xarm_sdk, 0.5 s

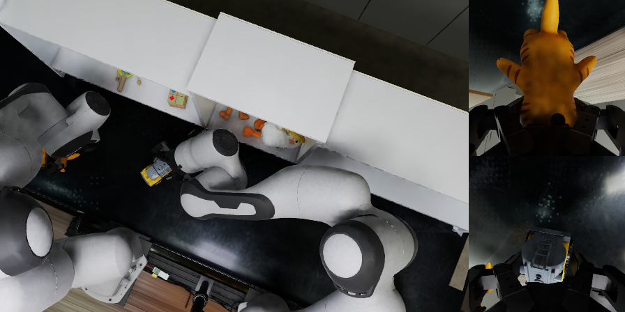R 283 217 102, -29 52 -80, -45 -82 -36, 57. L 165 545 150, -56 54 -63, -70 -72 0, 44. Camera 221 -42 1197, 16 7 -98, 40 -92 0
right.set_servo_cartesian([283.4, 217.3, 102.4, -155.6, 28.0, -16.5])
right.set_gripper_position(566)
left.set_servo_cartesian([165.1, 545.1, 150.2, -180.0, 51.2, -44.3])
left.set_gripper_position(436)

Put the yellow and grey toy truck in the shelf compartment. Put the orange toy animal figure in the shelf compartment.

right.set_servo_cartesian([282.7, 215.8, 103.3, -155.9, 27.6, -16.7])
right.set_gripper_position(165)
left.set_servo_cartesian([164.8, 543.6, 152.3, -180.2, 51.3, -44.5])
left.set_gripper_position(41)
